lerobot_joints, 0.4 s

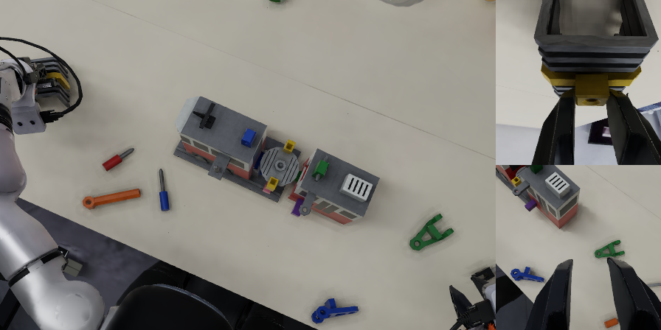R joints -105 -126 81 -8 62 40 70, 231 -281 259, 53 49 -70, 68 -73 1, 26. L joints -88 78 -126 55 45 -39 7, 314 449 78, 42 27 -87, -53 85 0, 22. Camera 105 -42 946, 23 10 -97, 40 -92 0
{"right_j1.pos": -105.5, "right_j2.pos": -126.4, "right_j3.pos": 80.8, "right_j4.pos": -7.7, "right_j5.pos": 61.7, "right_j6.pos": 40.1, "right_j7.pos": 70.5, "right_grip.pos": 32, "left_j1.pos": -87.9, "left_j2.pos": 78.2, "left_j3.pos": -126.0, "left_j4.pos": 54.9, "left_j5.pos": 44.6, "left_j6.pos": -38.7, "left_j7.pos": 7.2, "left_grip.pos": 26}

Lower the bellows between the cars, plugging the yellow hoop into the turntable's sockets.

{"right_j1.pos": -105.5, "right_j2.pos": -126.4, "right_j3.pos": 80.8, "right_j4.pos": -7.7, "right_j5.pos": 61.7, "right_j6.pos": 40.1, "right_j7.pos": 70.5, "right_grip.pos": 33, "left_j1.pos": -99.3, "left_j2.pos": 80.0, "left_j3.pos": -129.4, "left_j4.pos": 55.4, "left_j5.pos": 56.4, "left_j6.pos": -47.2, "left_j7.pos": 14.7, "left_grip.pos": 0}
